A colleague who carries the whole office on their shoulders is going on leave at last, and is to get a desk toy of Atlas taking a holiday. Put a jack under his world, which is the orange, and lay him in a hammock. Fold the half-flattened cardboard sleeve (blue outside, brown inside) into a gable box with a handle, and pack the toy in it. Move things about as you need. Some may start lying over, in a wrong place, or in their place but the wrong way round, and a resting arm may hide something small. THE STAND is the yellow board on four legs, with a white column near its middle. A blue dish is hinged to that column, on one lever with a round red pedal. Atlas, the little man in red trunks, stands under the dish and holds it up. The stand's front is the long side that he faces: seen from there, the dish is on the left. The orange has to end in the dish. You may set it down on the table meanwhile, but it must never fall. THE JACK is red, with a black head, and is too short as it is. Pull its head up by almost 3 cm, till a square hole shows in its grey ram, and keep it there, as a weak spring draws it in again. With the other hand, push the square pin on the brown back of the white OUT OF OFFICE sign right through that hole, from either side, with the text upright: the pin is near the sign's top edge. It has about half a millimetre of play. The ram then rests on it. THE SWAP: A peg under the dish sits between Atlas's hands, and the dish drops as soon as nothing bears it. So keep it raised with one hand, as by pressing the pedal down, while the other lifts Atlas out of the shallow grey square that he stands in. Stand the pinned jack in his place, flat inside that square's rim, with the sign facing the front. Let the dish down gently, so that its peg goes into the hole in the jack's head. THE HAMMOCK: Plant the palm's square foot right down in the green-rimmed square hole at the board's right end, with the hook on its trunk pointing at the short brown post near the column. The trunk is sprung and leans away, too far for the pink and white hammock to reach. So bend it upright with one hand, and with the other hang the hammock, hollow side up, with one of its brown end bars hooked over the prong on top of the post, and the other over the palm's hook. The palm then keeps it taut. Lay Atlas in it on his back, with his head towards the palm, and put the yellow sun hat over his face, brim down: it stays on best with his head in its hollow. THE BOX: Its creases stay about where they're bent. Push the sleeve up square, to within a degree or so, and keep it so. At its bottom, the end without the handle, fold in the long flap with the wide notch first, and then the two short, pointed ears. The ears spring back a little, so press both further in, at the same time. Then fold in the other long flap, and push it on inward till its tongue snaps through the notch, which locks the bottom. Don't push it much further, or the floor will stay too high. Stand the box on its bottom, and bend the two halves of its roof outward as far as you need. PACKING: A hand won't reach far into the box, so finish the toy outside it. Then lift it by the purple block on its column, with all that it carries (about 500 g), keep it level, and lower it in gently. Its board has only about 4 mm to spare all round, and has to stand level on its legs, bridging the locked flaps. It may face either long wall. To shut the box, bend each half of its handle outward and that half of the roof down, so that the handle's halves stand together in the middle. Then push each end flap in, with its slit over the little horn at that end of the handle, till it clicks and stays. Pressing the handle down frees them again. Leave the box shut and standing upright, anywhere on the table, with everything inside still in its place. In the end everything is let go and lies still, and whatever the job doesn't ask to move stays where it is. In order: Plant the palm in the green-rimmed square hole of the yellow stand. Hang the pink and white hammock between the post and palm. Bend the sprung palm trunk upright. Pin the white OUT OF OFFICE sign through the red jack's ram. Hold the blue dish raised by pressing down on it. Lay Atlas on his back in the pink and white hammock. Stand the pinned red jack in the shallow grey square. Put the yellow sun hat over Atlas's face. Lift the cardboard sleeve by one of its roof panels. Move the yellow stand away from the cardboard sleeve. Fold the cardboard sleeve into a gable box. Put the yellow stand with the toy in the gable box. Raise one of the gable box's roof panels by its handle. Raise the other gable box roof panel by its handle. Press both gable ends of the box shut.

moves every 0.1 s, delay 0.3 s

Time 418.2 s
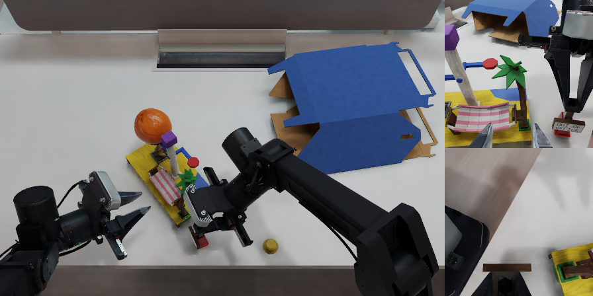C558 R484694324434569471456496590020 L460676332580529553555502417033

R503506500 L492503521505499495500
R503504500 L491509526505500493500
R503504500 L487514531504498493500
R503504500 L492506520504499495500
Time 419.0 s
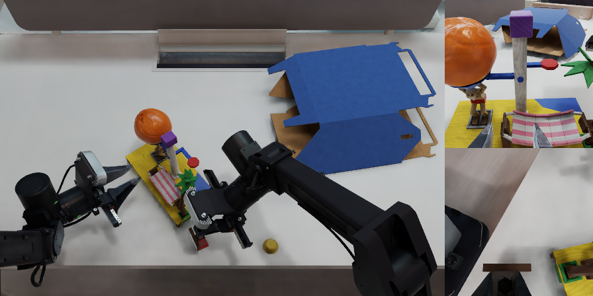C558 R484696324434569471456496590020 L452685352580513559559503420033

R502502500500500499527 L498512514503500497500
R501502500500500499527 L501517515502500497500
R501502500500500499521 L502520514500499497500
R501502500 L501514511501499497500
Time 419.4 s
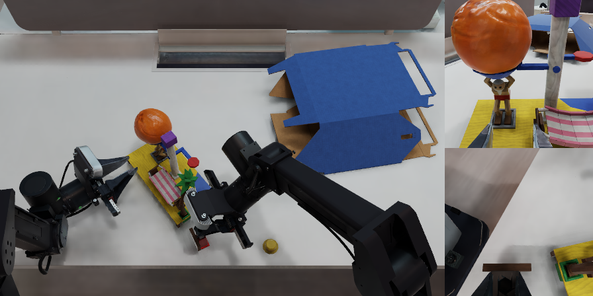C558 R484696324435570471456496590025 L448691361579506561561504421033

R501502500 L505506510
L508502508
L508501507
L506503505
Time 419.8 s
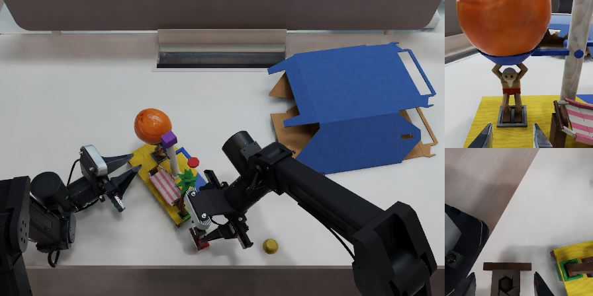C558 R484696324435570471456496590046 L449697365579504561561502421033

L505504505
L505503505
L505503505
L505504504
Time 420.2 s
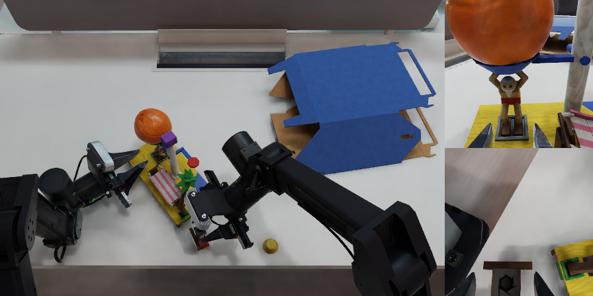C558 R484697324435570471456496590046 L452696368579502561561504421033

L503504503
L500504501
L499503500
L499503500
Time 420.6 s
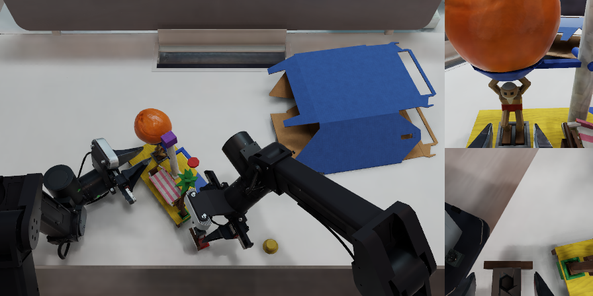C558 R484697324435571471456496590046 L454696369579502561561503421033

L498504500
L499503500
L499503500
L499503500
L499503500
L499503500
L499503500
L499502500
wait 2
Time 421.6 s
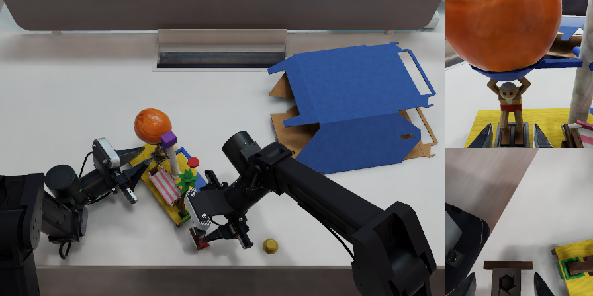C558 R484697324435571471456496590046 L454697369579503561561503421033

hold
R507493503
R513485505
R517481506
R519478507
R509464511500506500460
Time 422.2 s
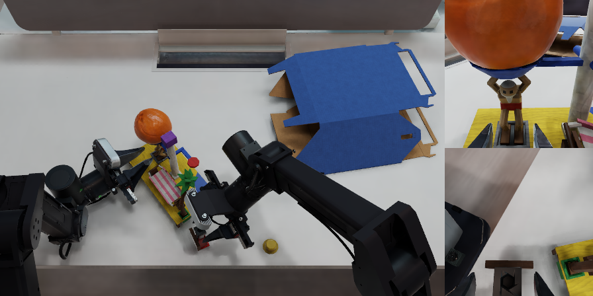C558 R485696324436571470455497589046 L454697369579503561561502421033

R500451515499511500460
R494451520499516499469
R496462523498519498489
R496473525497521497500
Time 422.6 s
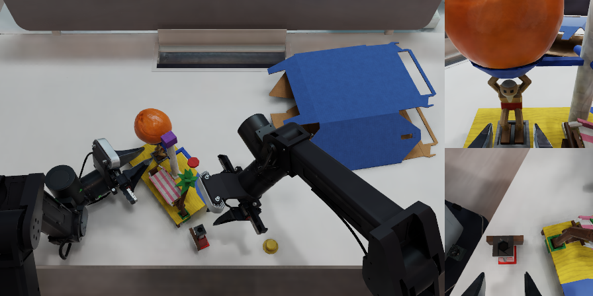C558 R490684330434571476461496592011 L454697369579503561561502421033

R495477526497521497500
R495484527498521498500
R495489527497521498500
R494493529498521498500
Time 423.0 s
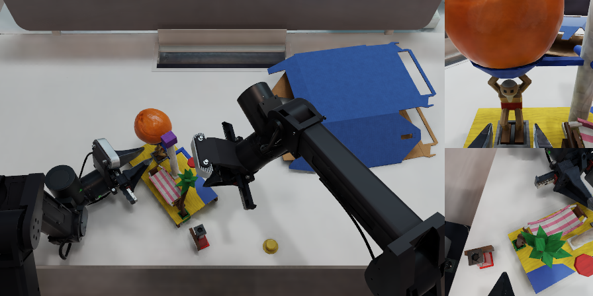C558 R488671339432572490481497598000 L454697369579503562561502421033

R493496529499521498500
R493509527499519498500
R494517524499516499500
R496519520500513499500
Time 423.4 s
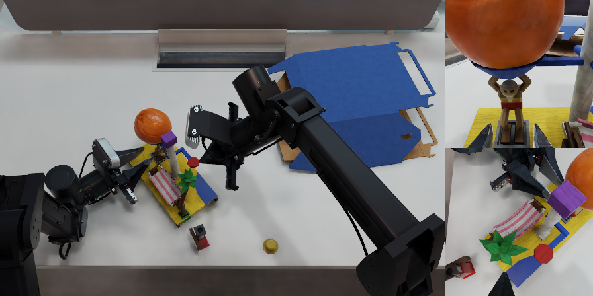C558 R486668349434575505507499600000 L454697369579503562561502421033

R495517514501508500500
R494513509501505501500
R494511506501503501500
R495509505
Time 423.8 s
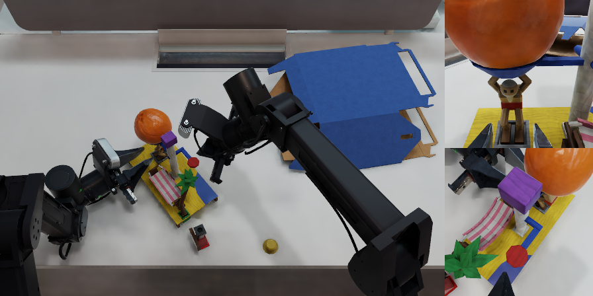C558 R485675356439577516525500597000 L454697369579503562561502421033

R495507505
R496506505
R496506504
R497506504
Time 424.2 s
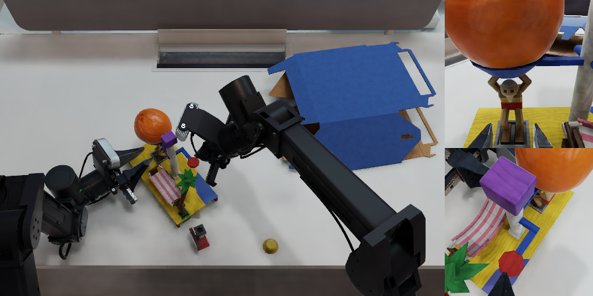C558 R483679357439577517527500596000 L454697369579503562561502421033

R497505503
R497503503
R498500503
R498499503
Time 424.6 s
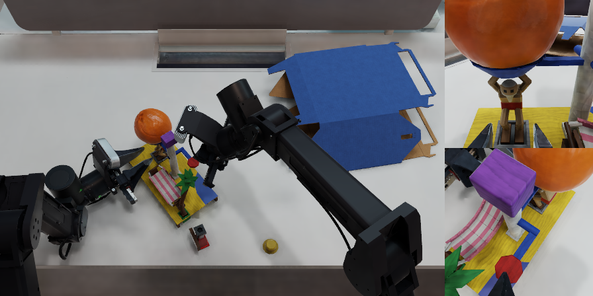C558 R482682358439577517527500596000 L454697369579503562561502421033

R499499502
R499499502
R499498503
R499497503
R499497503
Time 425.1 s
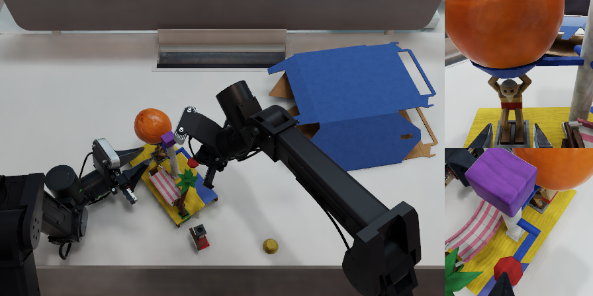C558 R482683358439577517527500596000 L454697369579503562561502421033

R499497502
R499497502
R499497503
R499497503
R499498502
R499498502
R499498503
R499497503
R499497502
R497498504502502502500
R495500505503503502500
R495498505502502502500
R497494504
R498494503
R499497502
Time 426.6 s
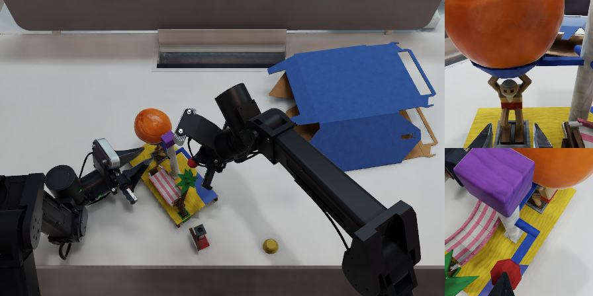C558 R481684358439577518529500596000 L454697369579503562561502421033

R499496502
R499497502
R499497502
R499497502
R499497502
R499497502
R499496502
R499497502
R499497502
R501502501
R503506500
R502506501
R501503502
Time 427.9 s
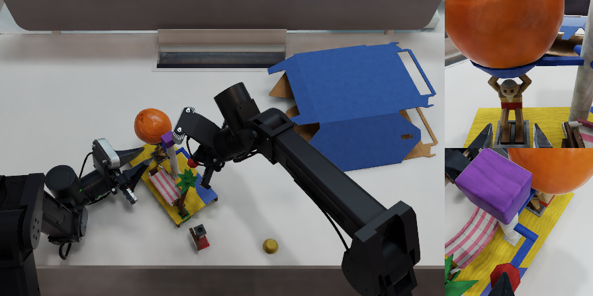C558 R481684359438576519529499596000 L454697369579503562561502421033

R501506502 L507500506
R501506501 L512501511
R501505501 L514501512499500500500
R502505501 L512501510
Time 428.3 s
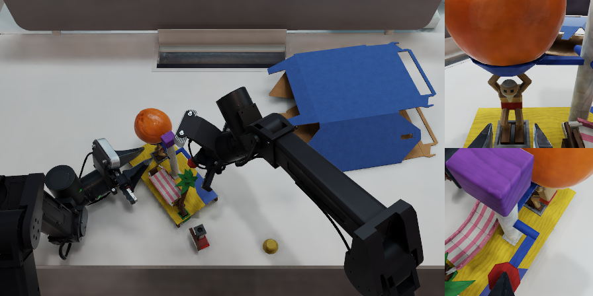C558 R481686359437575519529499596000 L454697370579503562562502421033

R501504501 L508500507
R501505501 L506500505
R501505501 L506500505
R501506501 L507500505
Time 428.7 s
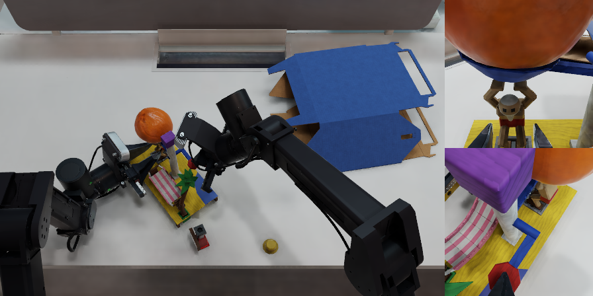C558 R481687359437575520529499596000 L459698374579504561561501421033

R501506501 L508499505
R501506501 L506499504
R502505501 L505499503
R502505501 L505500503
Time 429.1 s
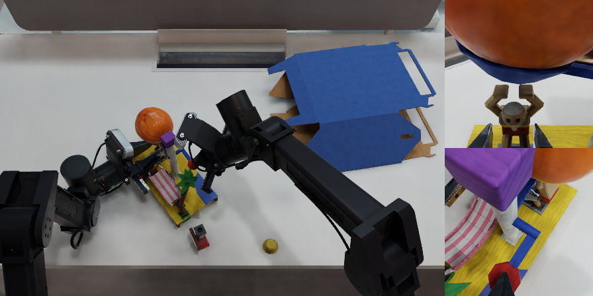C558 R481688359437575520529499596000 L460698376578504562562501422033

R502504501 L505500502
R502504501 L504500500
R502504501 L504499500500500500468
R502504501 L504499500500500500468
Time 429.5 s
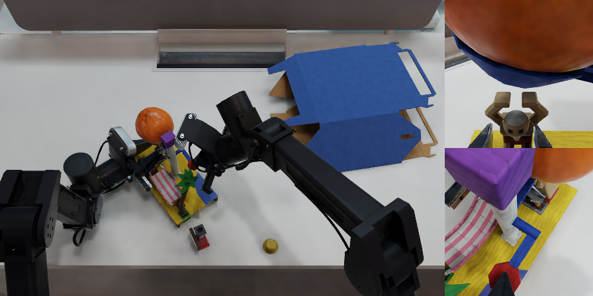C558 R481688359437575520529499596000 L461698377578504562562501422033

R502504501 L502499500500500500479
R502504501 L502499499500500501479
R502504501 L502499499500501501479
R501504501
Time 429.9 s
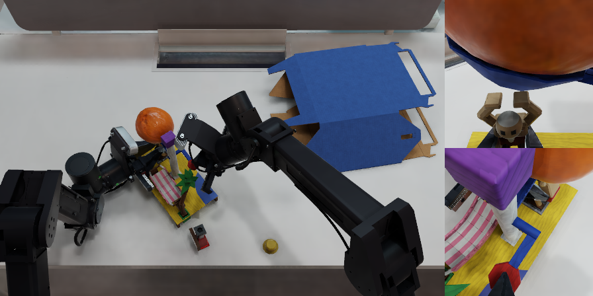C558 R481688359437575520529499596000 L462698377578504563563501422022

R501503500
R501503500
R502503501
R502503501
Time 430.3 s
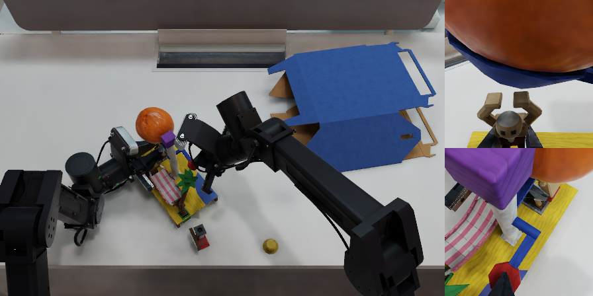C558 R481688359437575520529499596000 L462698377578504563563501422022

R501503500
R501503500
R502503501
R502503501
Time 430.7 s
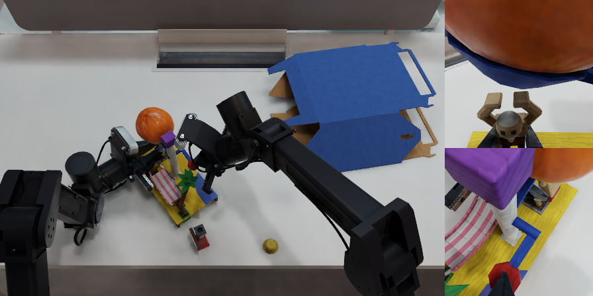C558 R481688359437575520529499596000 L462698377578505563563501422022

R502503500
R501503500
R502503500
R502503501
R502503501 L501497500
R502503500 L500494500
R502503500 L501495499
R501503500 L501495500
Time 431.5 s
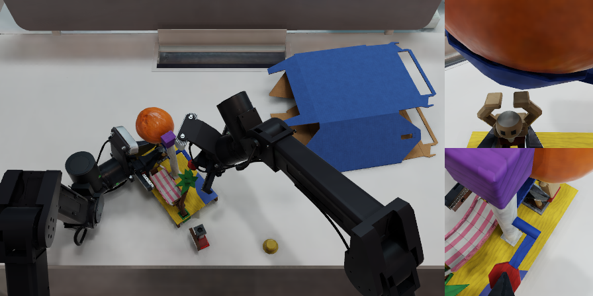C558 R481688359436575520529499596000 L462698377578505562562501422022

R502503501 L492496494
R502503501 L484496488
R502503500 L475496482
R502503500 L467497481
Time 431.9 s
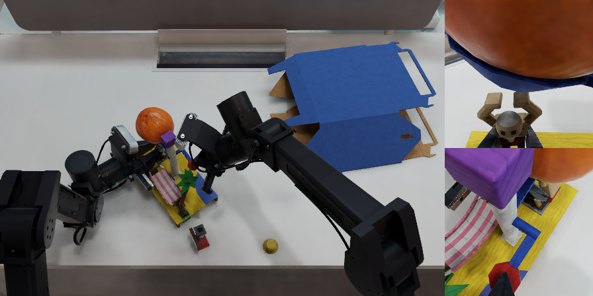C558 R481688359436575520529499596000 L462698377578506562562500422022

R502503501 L468492478502498501490
R502503501 L473488474503499503490
R502503500 L480486479504500503490
R502503500 L492488482506503509490
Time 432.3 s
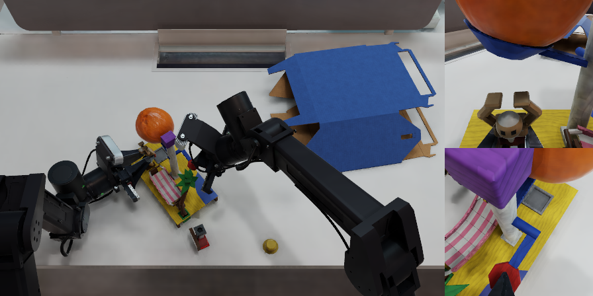C558 R481688359436575520529499596000 L453697368579506561561498421022

R502503501 L501489482506506515490
R502503501 L504493483507508518490
R502503500 L504501485506507519490
R502503500 L503507488505507519490
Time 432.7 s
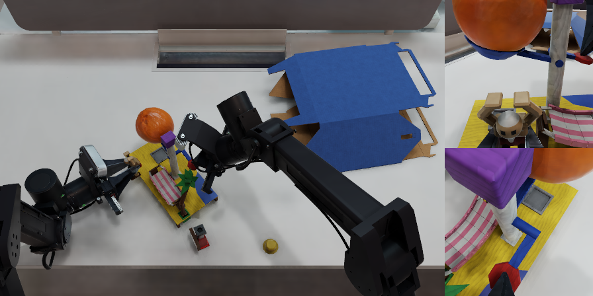C558 R481688359436575520529499596000 L450692360581509558558507419022

R502503501 L502506490507508519490
R502503501 L500508492507508519490
R502503500 L499509492506507520490
R502503501 L499509492506507520490
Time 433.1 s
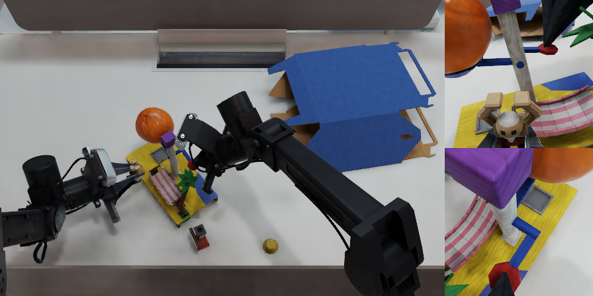C558 R481688359436575520529499596000 L453690354584524549544524413022

R502503501 L499509493507508520490
R502503500 L499509493507508520490
R502503500 L499509494507508520490
R502503501 L498509494506508520490
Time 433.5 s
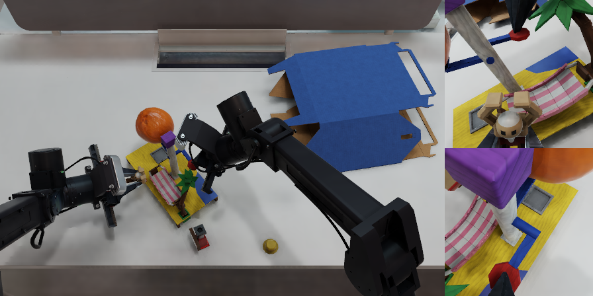C558 R481688359436575520529499596000 L455692350582540541526538411022

R502503501 L497509495506508520490
R502503500 L497508495506508519490
R502503500 L498508495506508519490
R502503501 L497508496506508519490
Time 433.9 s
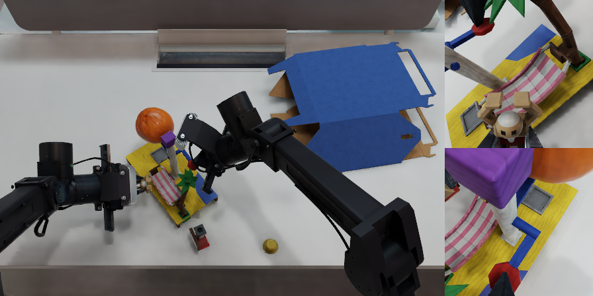C558 R481688359436575520529499596000 L456694347575557535504549413022

R502503501 L497507497507508520490
R502503500 L497507497507508520490
R502503500 L496507498506508519490
R502503501 L496506498506508519490
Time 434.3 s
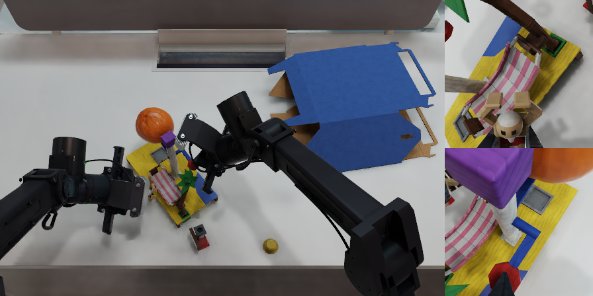C558 R481688359436575520529499596000 L458697344562572530479553418022

R502503501 L496506498506508519490
R502503500 L496505499507507520490
R502503500 L495504499507507520490
R502503501 L495502500507508519490
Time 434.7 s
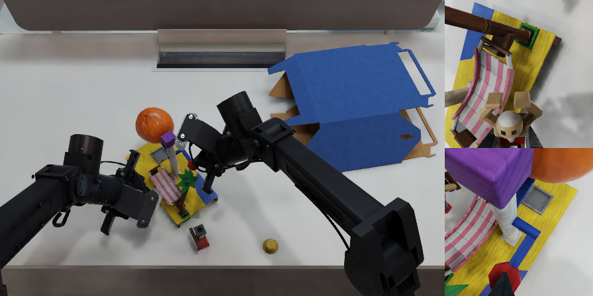C558 R481688359436575520529499596000 L459699342548583529456551426022

R502503501 L495501501506508519490
R502503500 L495496502506507520490
R502503501 L495493502507507520490
R502503501 L501491508505505514490
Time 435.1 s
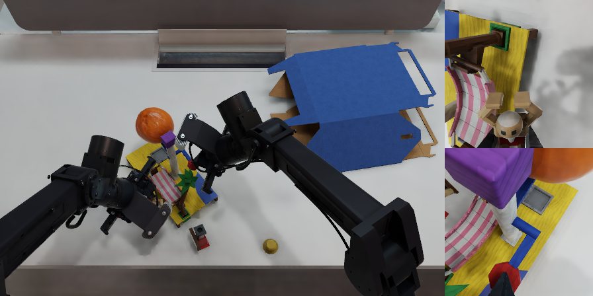C558 R481688359436575520529499596000 L459700341534589530439545435022

R502503500 L505492513503502509490
R502503500 L507495515502500506490
R502503501 L502501509500499505490
R502503501 L501503507500498503490
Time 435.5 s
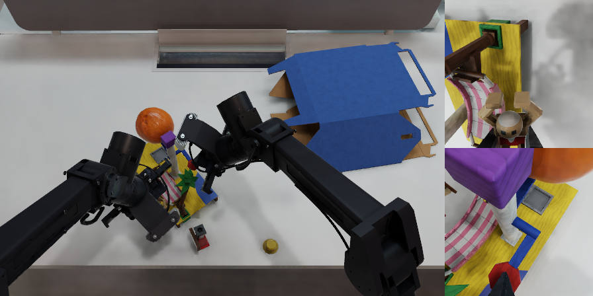C558 R481688359436575520529499596000 L461697342520592533425536445022

R502503500 L501503508
R502503500 L501503509
R502503501 L501503508
R502503500 L501503508
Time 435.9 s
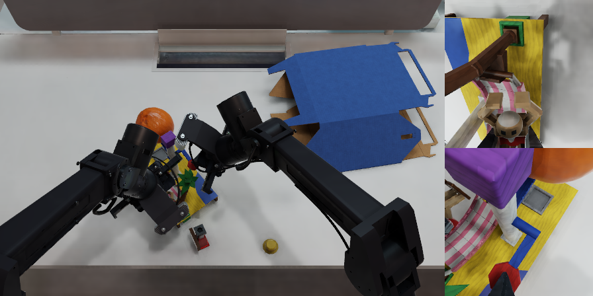C558 R481688359436575520529499596000 L465696345517593534423534446022

R502503500 L501503508
R502503501 L501503508
R502503501 L498503506
R502503501 L496502504
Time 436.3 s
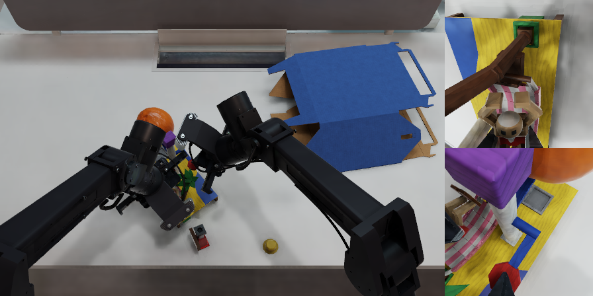C558 R481688359436575520529499596000 L467697348517593534423534446022

R502503500 L494502504
R502503500 L495502504
R502503501 L495502504
R502503501 L494502504
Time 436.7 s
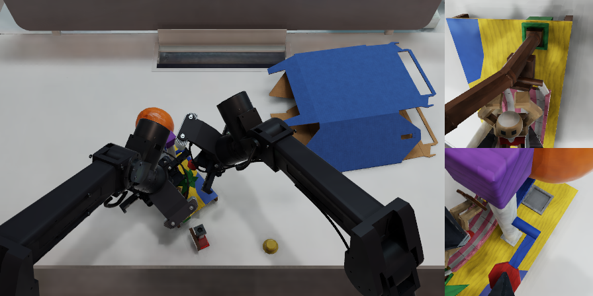C558 R481688359436575520529499596000 L468697348517593534423534446022

R502503500 L494502503
R502502500 L495502503
R502503501 L495502503
R502503501 L494502503
R502503500 L494502503
R502503500 L494502503
R502503500 L494502504
R502502501 L494502504
R502503501 L496502502
R501502500 L497502502
R501502500 L497502502
R502503500 L496502503
R502502500 L496502503
R501502500 L497501502
R501503500 L497501502
R502502500 L497502502
R502502501 L496501503
R501503500 L496501503
R502502500 L496503503
R502502500 L496505503
R501502500 L496507504499498500490
R501502500 L496508504
R502502501 L496508504
R502503501 L498506504
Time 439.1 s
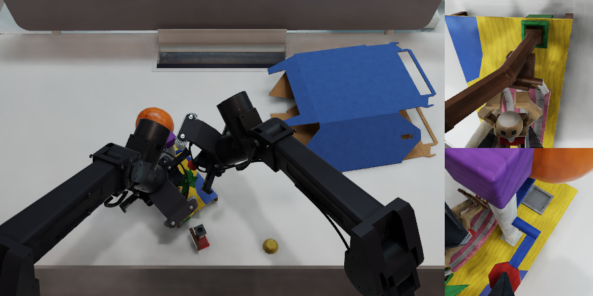C558 R481688359436575520529499596000 L468698348516593534423533446022

R502502500 L498506503
R501502500 L498504502
R501503500 L498502502499499500514
R502502500 L498502502499499500505
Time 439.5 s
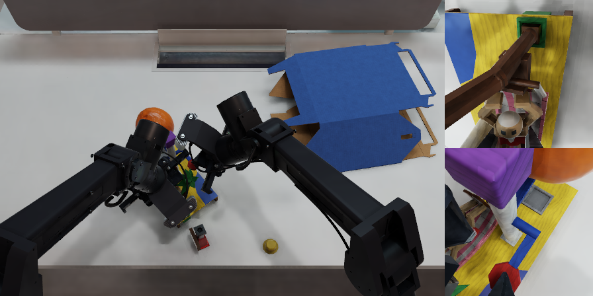C558 R481688359436575520529499596000 L467700349516593533423533445022

R502503500 L498502502
R501502500 L498502502
R501502500 L498502501
R502503501 L498502501
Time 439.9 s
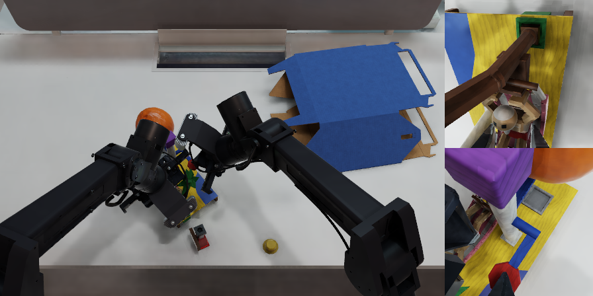C558 R481688359436575520529499596000 L467700349515593533423532445028

R502502500 L498502501
R501502500 L498502501
R501502500 L498502501
R502502500 L498502501
R502503500 L499502501
R502503500
R501502501
R502502500
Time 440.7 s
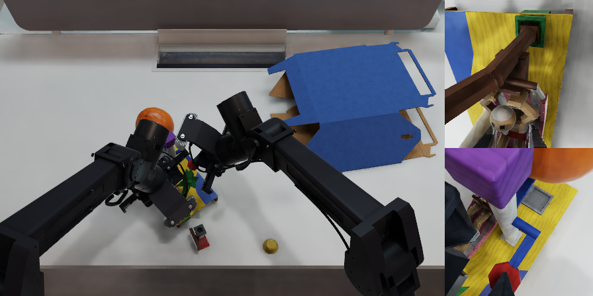C558 R481688359436575520529499596000 L467700349515593533424532444026

R502502500
R502503501
R502503501
R502502500
R502502500
R502503501
R502503501 L499493498
R502502500 L498486495
R502502500 L487483485
R502503501 L478482478
R502502501 L482490483
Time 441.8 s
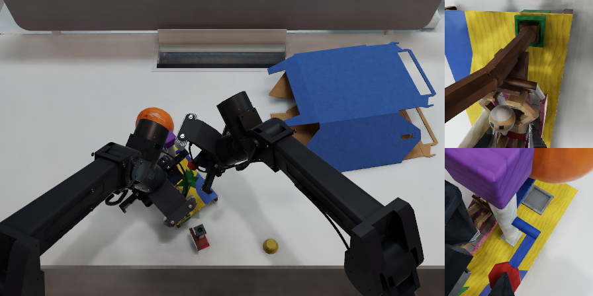C558 R481688359437575520529499596000 L466699349515594532424532444026

R502502500 L481494483
R502502501 L476495478
R501502501 L476493479
R502503500 L491497486498499494512
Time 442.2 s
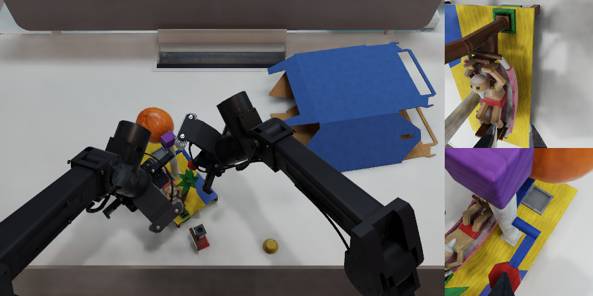C558 R481688359437575520529499596000 L460694343515593533425532443026

R502503500 L504501489494496488512
R502502501 L509502490492493484507
R502502501 L510502489492492483500
R502503500 L509502489492492483500
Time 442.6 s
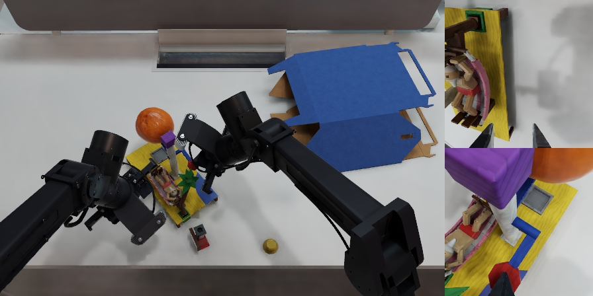C558 R481688359437575520529499596000 L454693337519593532427535441034

R501502500 L510500491493492482500
R502502501 L510500491493491482500
R502503500 L510500491492491482500
R502502500 L510499491492491483500
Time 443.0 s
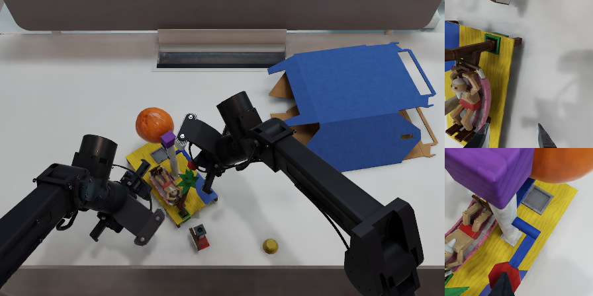C558 R481688359437575520529499596000 L457694334535590525442542430038

R502502501 L511499491493492482500
R502503501 L511499491493492482500
R502502500 L510499492493491482500
R502502500 L510498492493491482500
